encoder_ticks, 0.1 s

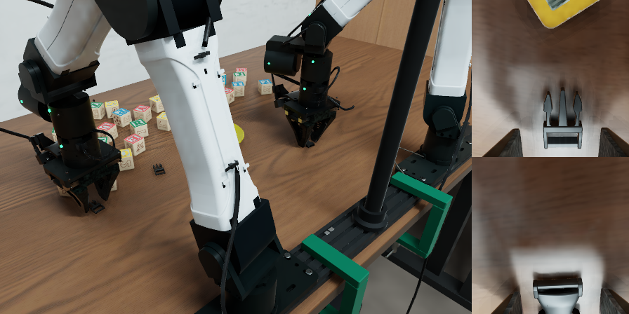R joints 28 96 48 -42 -1 34, 226 -133 13, -2 0 -100, -12 -99 1, 38. L joints 9 108 66 -46 0 -1, 326 310 21, 2 1 -100, 20 -98 0, 38. Camera -212 458 456, 62 -54 -56, -65 -76 0
2364,3138,2591,1570,2036,2430,38,2155,3276,2801,1522,2046,2040,38

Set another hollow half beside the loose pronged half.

2364,3138,2591,1570,2036,2430,37,2153,3295,2800,1518,2046,2038,37
